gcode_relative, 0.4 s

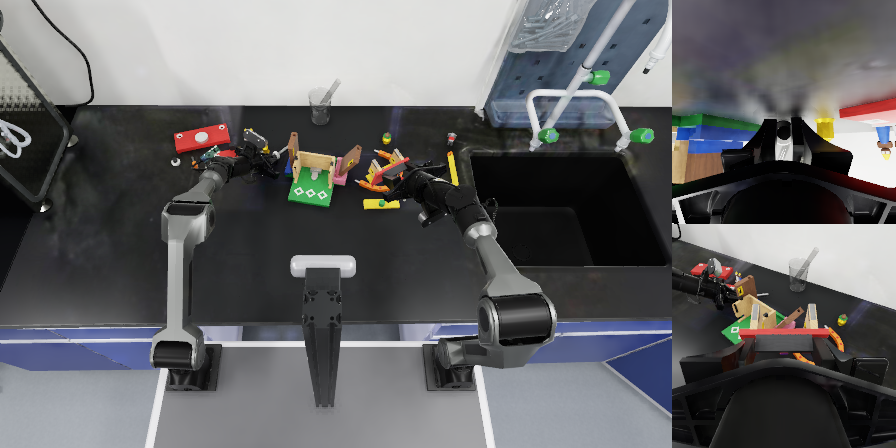R 387 -179 258, 73 44 -52, 51 -86 -1, 58. L 623 164 17, 63 -49 -59, 62 79 0, 13. Camera -199 -12 1038, 50 -2 -87, -1 -100 2

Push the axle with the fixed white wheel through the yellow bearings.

T1 G91 G1 X0.0 Y0.0 Z0.0 A0.0 B0.0 C0.0 S16.8
T2 G91 G1 X-0.9 Y0.4 Z28.9 A0.0 B0.1 C-0.3 S0.0
